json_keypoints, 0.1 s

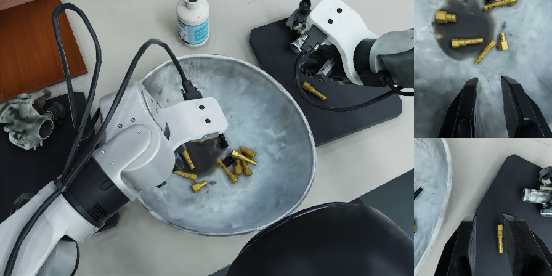R 344 -207 122, 59 30 -75, 48 -88 3, 23. L 287 25 96, -2 -19 -98, -100 3 2, 19. Camera 83 60 690, 34 -14 -93, -38 -93 0
{"right": {"points": [273.4, -242.9, 212.6, 333.8, -188.5, 121.7, 354.3, -225.8, 123.0]}, "left": {"points": [289.5, 47.1, 213.6, 267.3, 25.2, 96.1, 305.8, 24.2, 95.3]}}

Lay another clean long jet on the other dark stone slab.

{"right": {"points": [273.5, -242.8, 212.7, 333.6, -188.2, 121.7, 354.5, -226.1, 123.1]}, "left": {"points": [299.8, 44.4, 203.6, 273.9, 27.3, 86.1, 312.0, 19.0, 85.3]}}
